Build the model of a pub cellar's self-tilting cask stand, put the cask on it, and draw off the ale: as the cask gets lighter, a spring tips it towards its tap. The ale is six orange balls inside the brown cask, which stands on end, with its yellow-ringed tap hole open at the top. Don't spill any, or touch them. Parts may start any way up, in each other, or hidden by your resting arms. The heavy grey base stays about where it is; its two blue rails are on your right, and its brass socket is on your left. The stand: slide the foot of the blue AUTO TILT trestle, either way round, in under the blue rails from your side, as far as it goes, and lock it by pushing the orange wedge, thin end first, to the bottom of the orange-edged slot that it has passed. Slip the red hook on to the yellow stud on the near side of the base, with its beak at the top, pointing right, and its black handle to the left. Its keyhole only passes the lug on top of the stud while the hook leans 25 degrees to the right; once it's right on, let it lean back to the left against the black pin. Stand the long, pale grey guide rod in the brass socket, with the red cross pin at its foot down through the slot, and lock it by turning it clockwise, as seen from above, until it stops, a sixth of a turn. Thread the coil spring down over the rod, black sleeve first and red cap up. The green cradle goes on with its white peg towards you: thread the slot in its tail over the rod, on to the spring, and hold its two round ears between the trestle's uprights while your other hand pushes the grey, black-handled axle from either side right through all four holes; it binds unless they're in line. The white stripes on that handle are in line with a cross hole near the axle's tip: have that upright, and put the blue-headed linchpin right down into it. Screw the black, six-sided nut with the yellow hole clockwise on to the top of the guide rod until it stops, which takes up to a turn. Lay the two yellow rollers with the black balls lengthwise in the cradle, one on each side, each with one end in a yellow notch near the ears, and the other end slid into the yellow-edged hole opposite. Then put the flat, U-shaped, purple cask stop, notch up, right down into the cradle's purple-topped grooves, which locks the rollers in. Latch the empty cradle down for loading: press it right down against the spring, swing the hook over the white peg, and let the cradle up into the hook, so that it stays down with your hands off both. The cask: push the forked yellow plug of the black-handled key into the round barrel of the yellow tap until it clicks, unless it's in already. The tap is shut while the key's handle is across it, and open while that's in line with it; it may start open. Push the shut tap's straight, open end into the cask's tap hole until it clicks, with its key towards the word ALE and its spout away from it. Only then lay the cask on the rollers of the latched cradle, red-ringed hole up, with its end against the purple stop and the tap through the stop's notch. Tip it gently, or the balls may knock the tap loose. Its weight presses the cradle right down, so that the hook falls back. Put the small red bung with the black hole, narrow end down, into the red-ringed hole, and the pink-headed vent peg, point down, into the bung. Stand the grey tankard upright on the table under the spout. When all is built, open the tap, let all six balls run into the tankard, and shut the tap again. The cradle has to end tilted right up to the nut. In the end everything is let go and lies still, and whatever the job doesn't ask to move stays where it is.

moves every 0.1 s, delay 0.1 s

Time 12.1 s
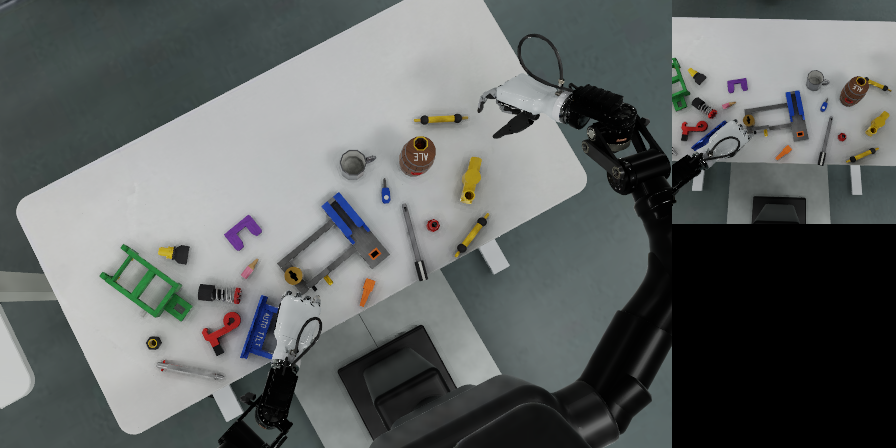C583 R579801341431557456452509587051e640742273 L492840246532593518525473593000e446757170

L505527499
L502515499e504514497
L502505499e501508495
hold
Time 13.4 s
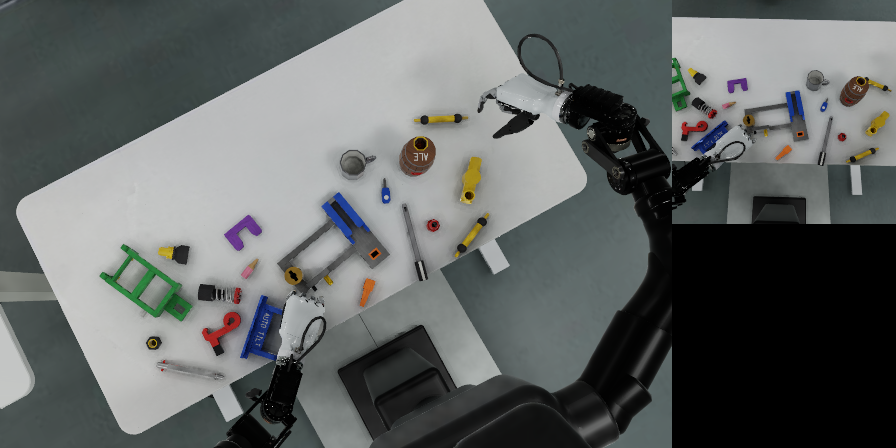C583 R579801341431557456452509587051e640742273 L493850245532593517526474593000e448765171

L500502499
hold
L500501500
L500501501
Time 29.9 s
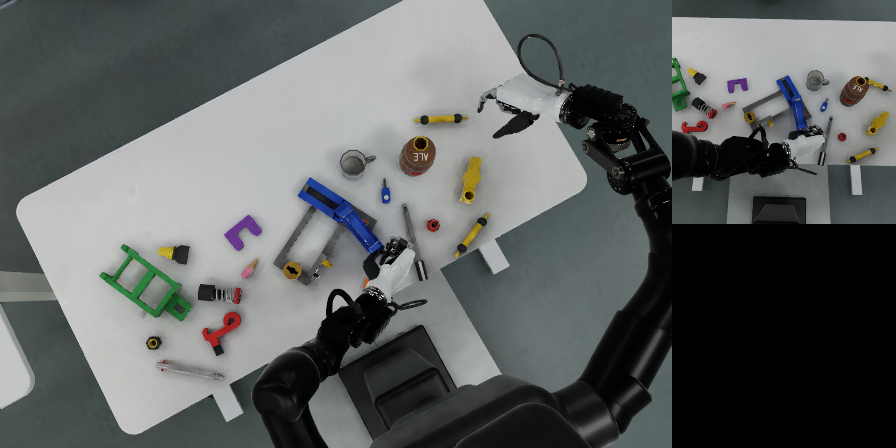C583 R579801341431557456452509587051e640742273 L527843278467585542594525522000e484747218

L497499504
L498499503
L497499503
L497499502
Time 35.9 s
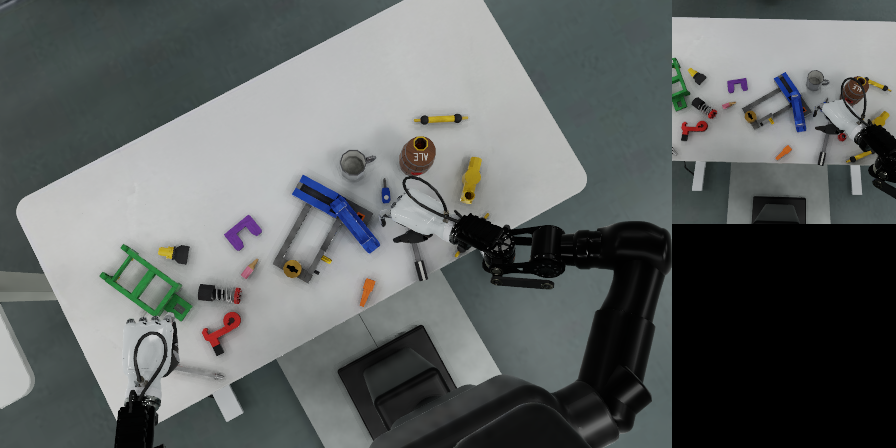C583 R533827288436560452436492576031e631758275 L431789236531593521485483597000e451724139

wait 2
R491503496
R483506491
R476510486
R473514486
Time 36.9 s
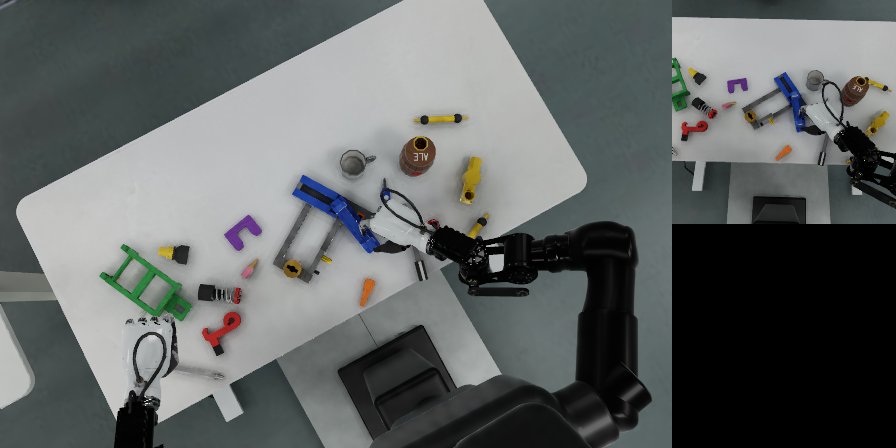C583 R522835283436560453436492576031e621766276 L431789236531593521484483597000e451725139

R498508499500499501471
R499503499500500501471
R500501500500500500495
R500500500500500500495
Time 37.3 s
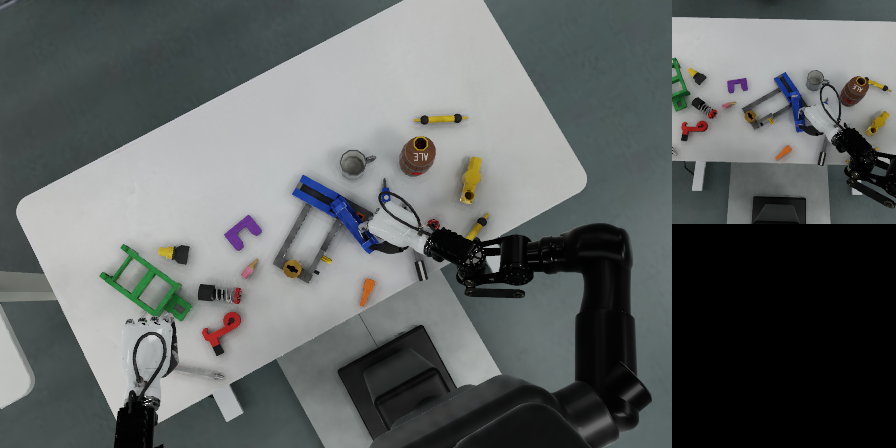C583 R522838282436560452436492576011e620768275 L431789236531593521484483597000e451725139

R500500500500500499495
hold
hold
hold
hold
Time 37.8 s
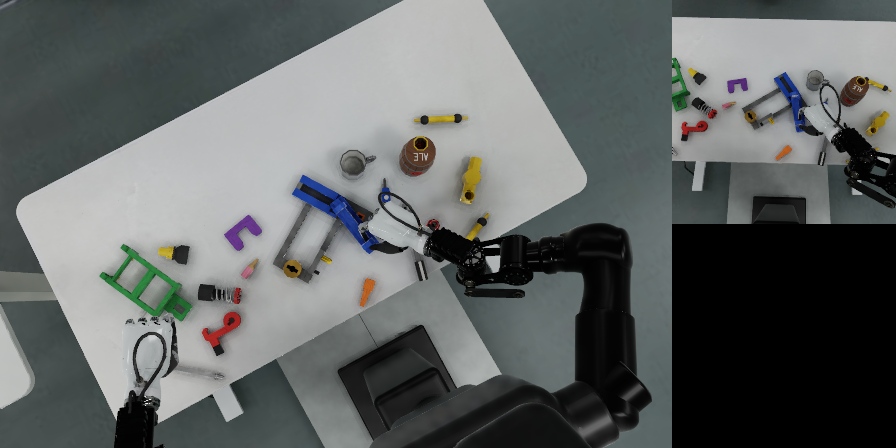C583 R522838282436560452436492576011e620768276 L431789236531593521484483597000e451725139

R500486500
R500472500
R498466503
R499469503
R500481502
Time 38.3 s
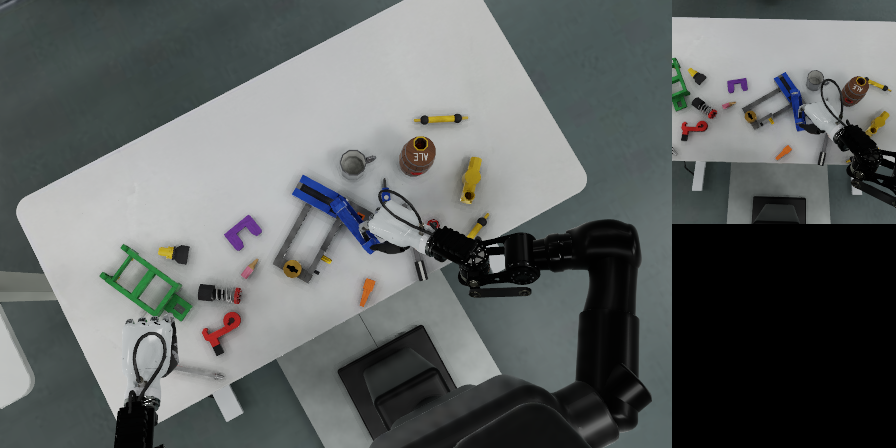C583 R522829281436560452436493576011e622764277 L431789236531593521484483597000e451725139

R499492503
R500498502
R499498501
R499498501
R499498501
R499498501
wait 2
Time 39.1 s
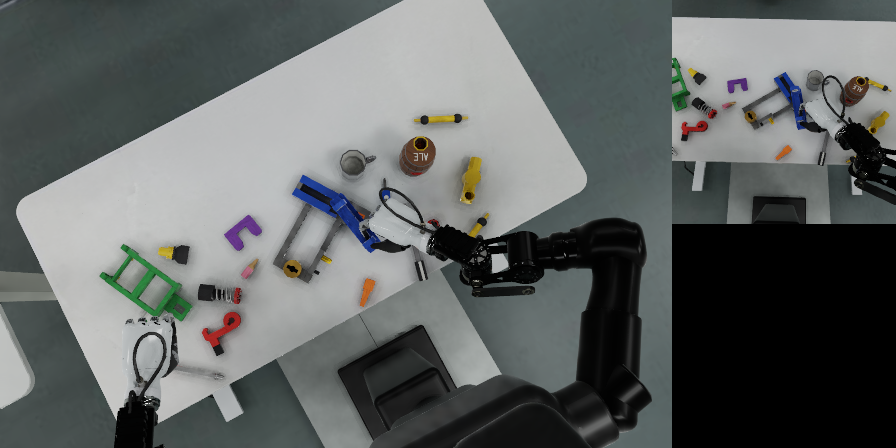C583 R522825282436560452436492576011e623761277 L431789236531593521484483597000e451725139

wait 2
R508503505497492501495
R515506509494484501495
R524511520494481500495
R518508516495486500495
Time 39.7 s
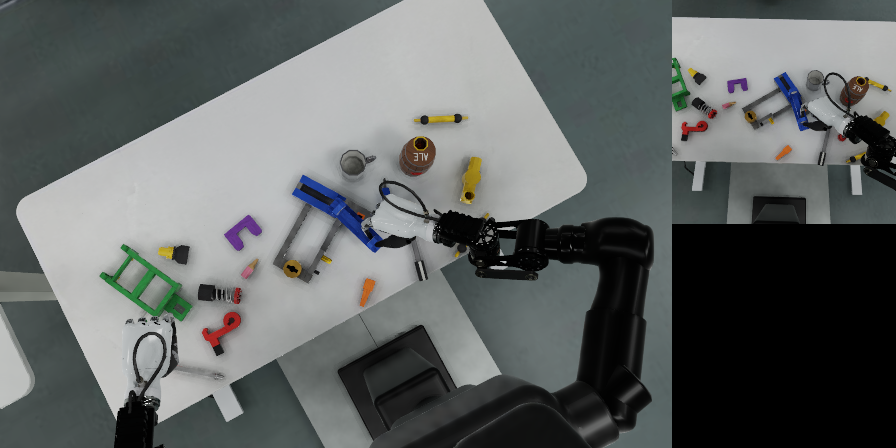C583 R525827283445555438423495564011e625760277 L431789236531593521484483597000e451725139

R518509517495485500495
R513506509496486501495
R508513509498494499495
R503518502498496500495
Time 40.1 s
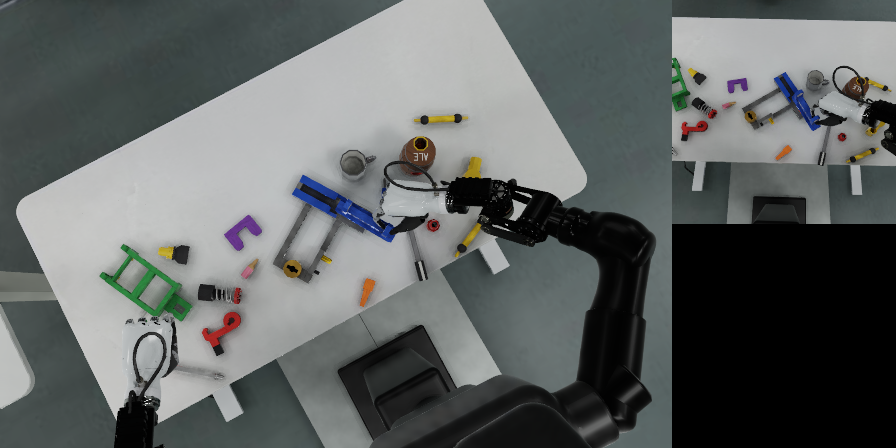C583 R531830289458551425412498548011e624759277 L431789236531593521484483597000e451725139

R501514499
R500507497
R500502498
R501502498
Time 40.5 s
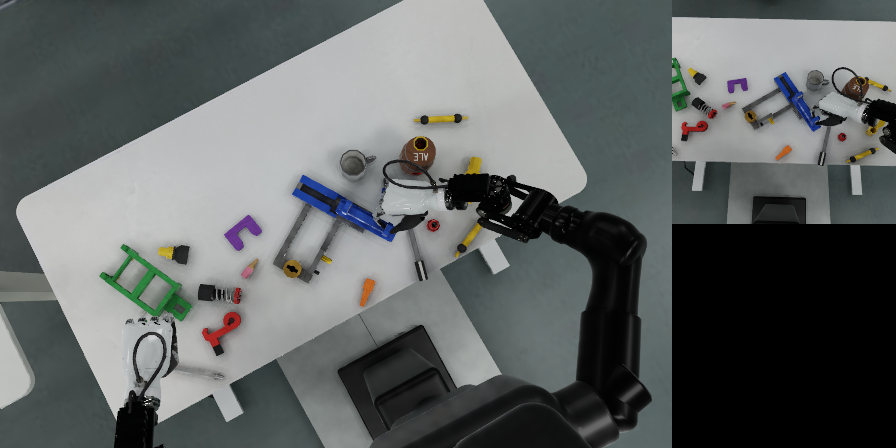C583 R532833289460550423411499546011e622762277 L431789236531593521484483597000e451725139

R501502498
R500502498
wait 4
R499503501
R498506502498499501495
R497506502498499502495
R497506502498500502495
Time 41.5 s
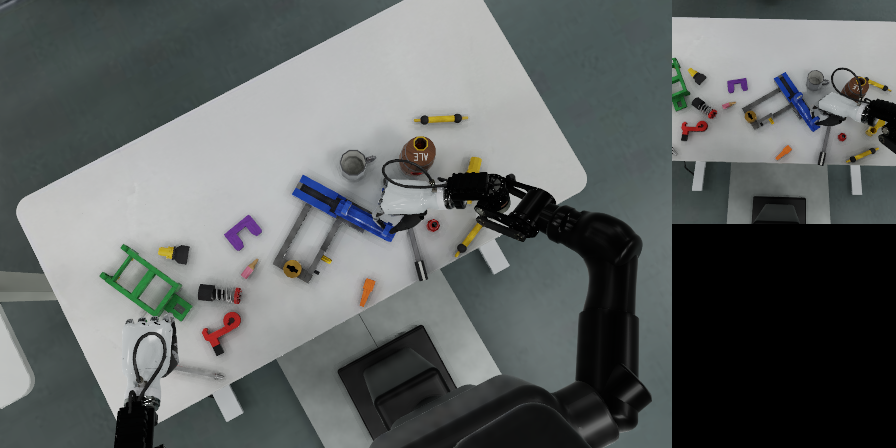C583 R531835290460549422411499545011e621763277 L431789236531593521484483597000e451725139

R498503501
hold
hold
hold
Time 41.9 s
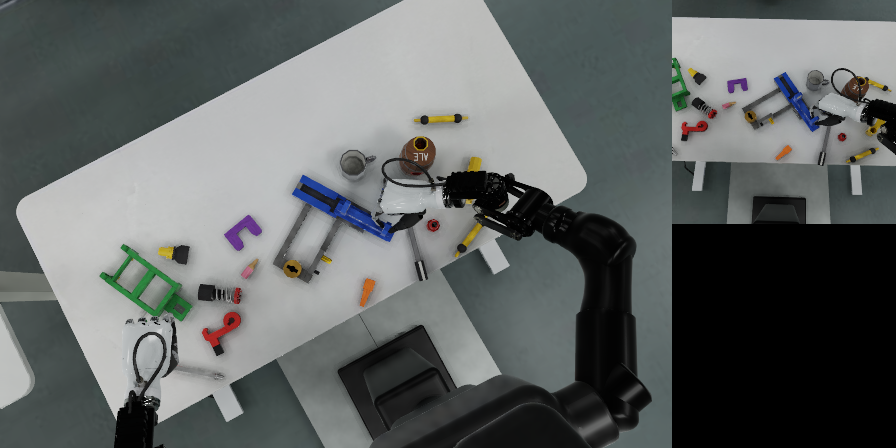C583 R531836290460547421411498545011e619765277 L431789236531593521484483597000e451725139

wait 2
R499500500
R498502500
R498502500
R499502500
R499502500
R499503500
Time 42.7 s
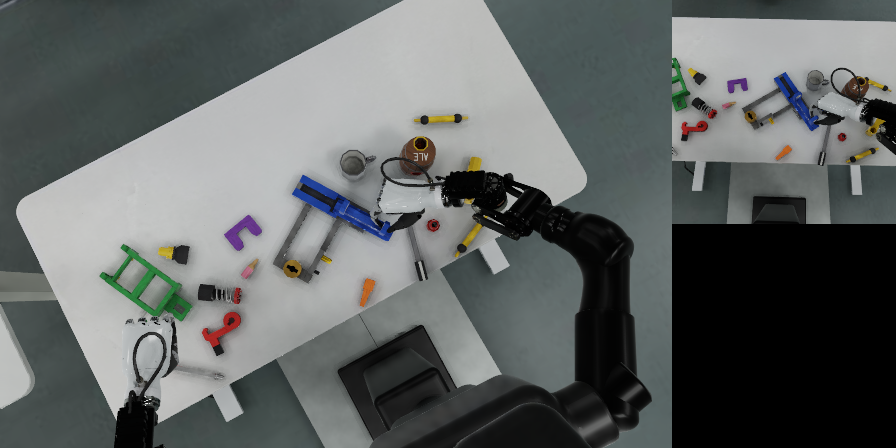C583 R530837290459547422411498545011e618766277 L431789236531593521484483597000e451725139

R499503500
R500500500
R500500500
hold
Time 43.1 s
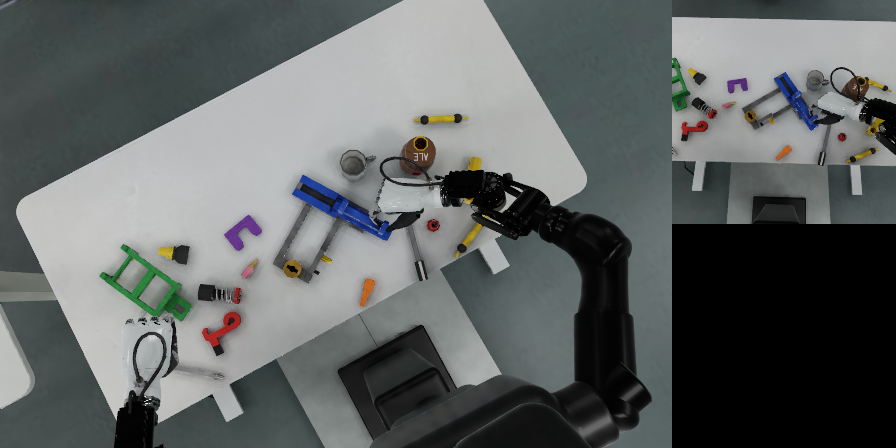C583 R530837291459547422411497545011e618766277 L431789236531593521484483597000e451725139

hold
R500500500
R499500501
hold
R498499501
R498499501
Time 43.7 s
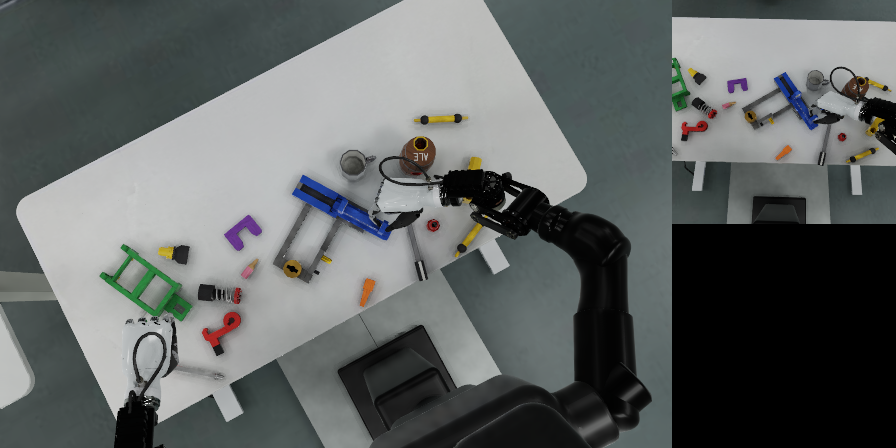C583 R530837291459547421411498545011e617766277 L431789236531593521484483597000e451725139

R498499501
R497500501
R497500502
R497499502
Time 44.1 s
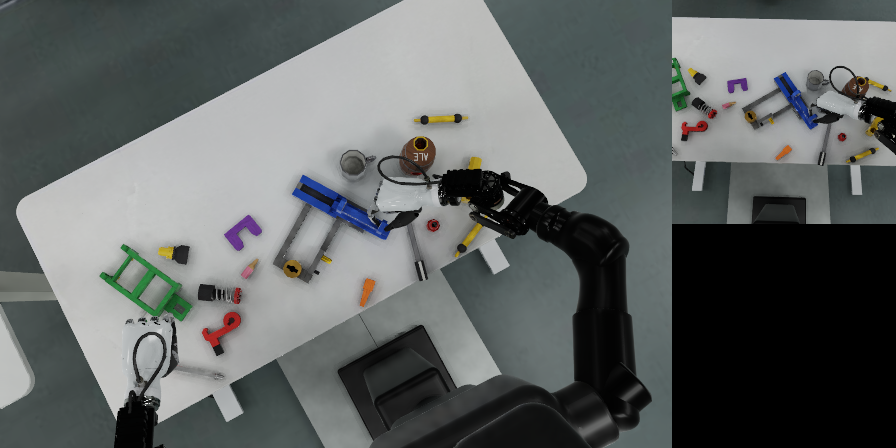C583 R529837291459547421411498545011e617766277 L431789236531593521484483597000e451725139

R498499501
R498499501
R497500501
R497500501
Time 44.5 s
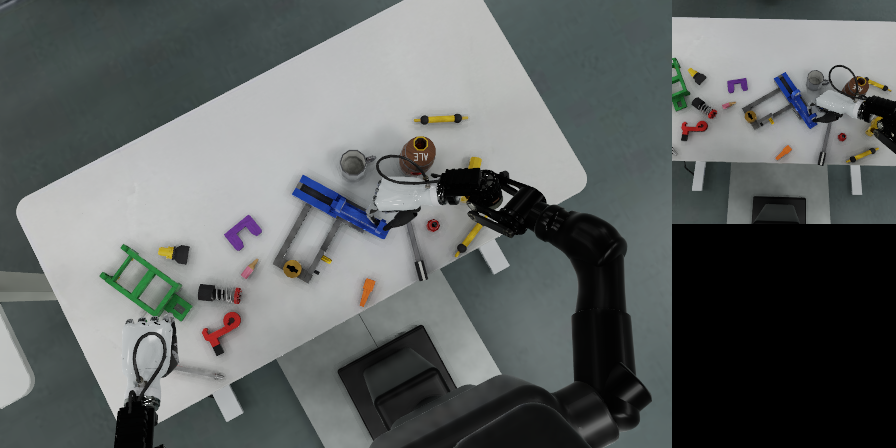C583 R528837291459547421411498545011e616766277 L431789236531593521484483597000e451725139

R498499501
R500500500
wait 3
R500500500500500500515
R500500500500500500515
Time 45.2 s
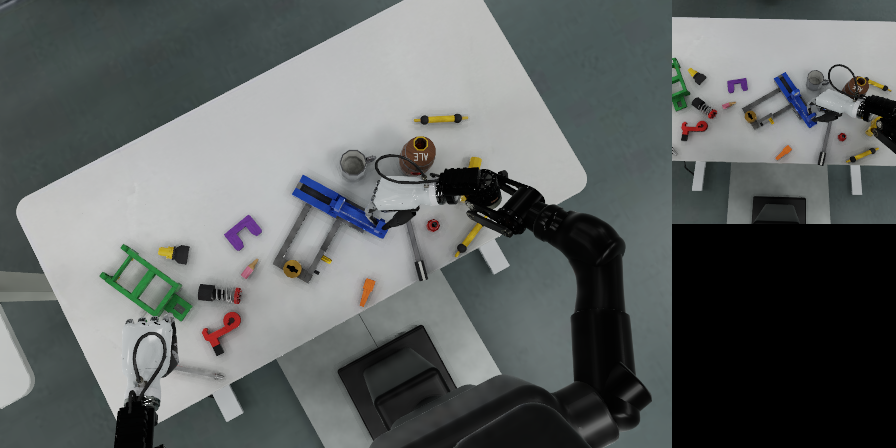C583 R528837292459547421411498545011e615766277 L431789236531593521484483597000e451725139

R500500500500500500509
hold
hold
hold
R500499501504502503519
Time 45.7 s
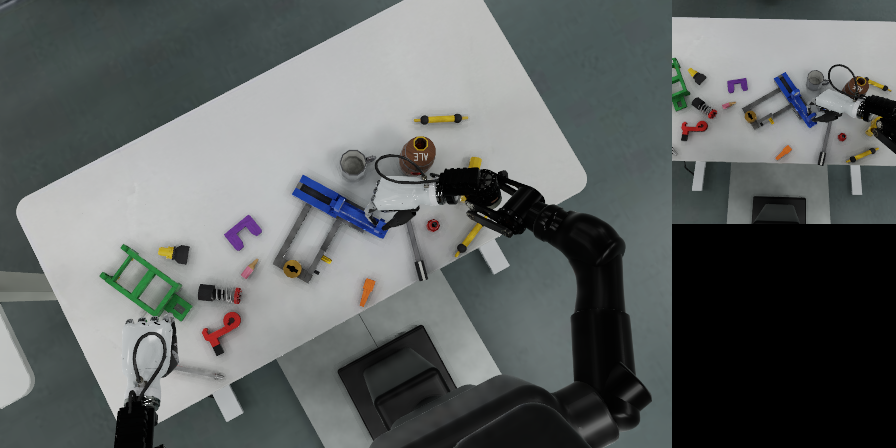C583 R528837292459547421411498545014e616766277 L431789236531593521484483597000e451725139

R499499502507504506519
R502501502508506507510
R503501502509506508500
R504501502510506509500
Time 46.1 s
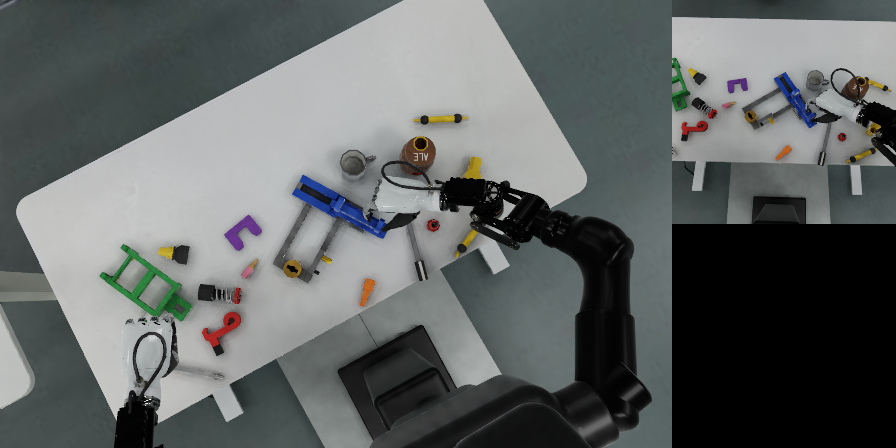C583 R526836292450550429414484549029e620768276 L431789236531593521484483597000e451725139

R503502502510507509500
R503502501507506507500
R503502500505504505500
R502502501503502502500
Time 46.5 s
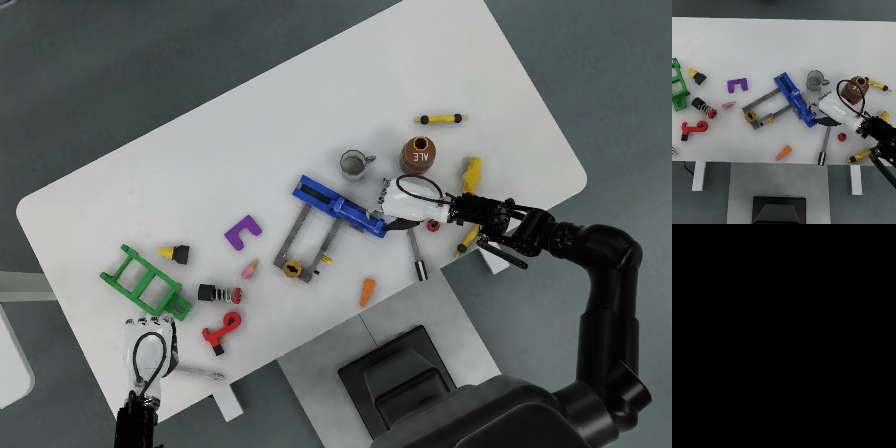C583 R527835293438552441422467553030e625770273 L431789236531593521484483597000e451725139

R502502500
hold
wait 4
R499501501
R498501501
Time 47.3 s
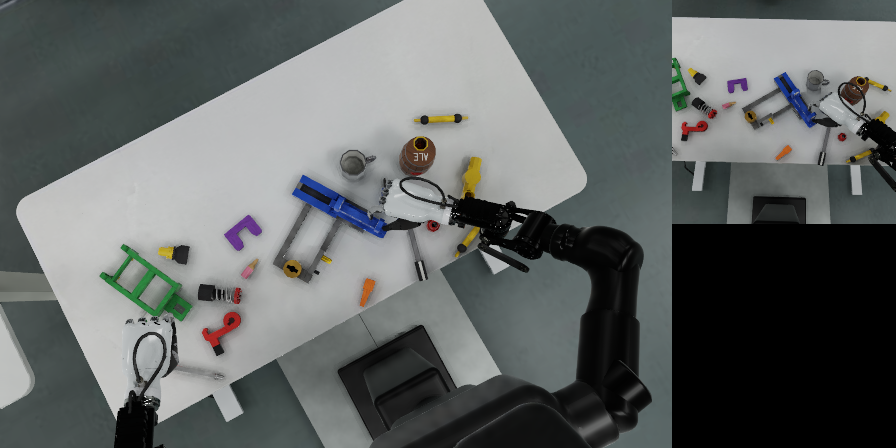C583 R527836293437552442423465553030e625771273 L431789236531593521484483597000e451725139

R498500501
R497499501
R497499501
R497499501
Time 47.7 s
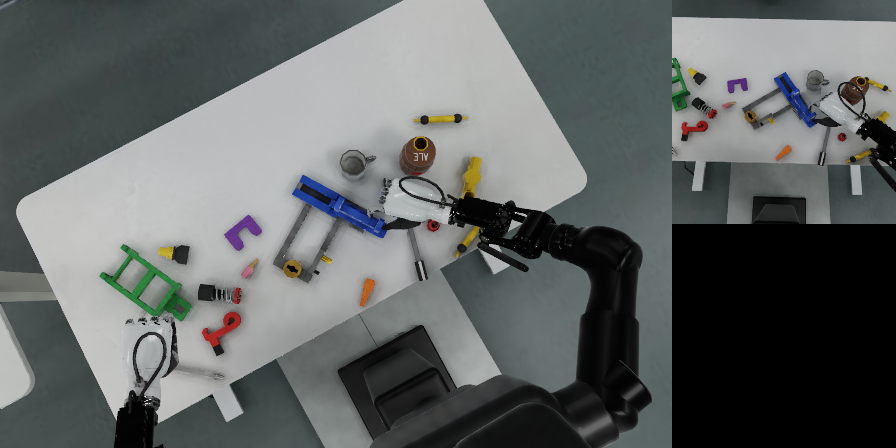C583 R527836294437553442422466553030e625771273 L431789236531593521484483597000e451725139

R496499501
R496498501e500505497
R496498501e501506497
R499503499
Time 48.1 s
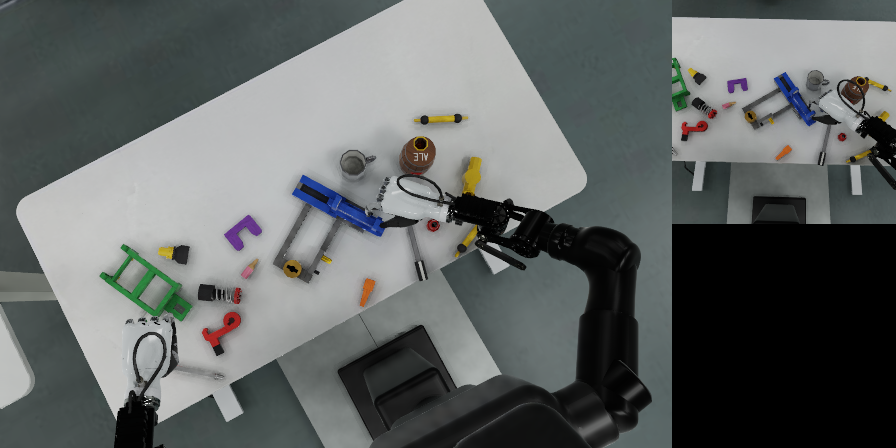C583 R526835295437552443423465553030e625772273 L431789236531593521484483597000e451725139

R498502500
R497500501
R496499500
R496498500
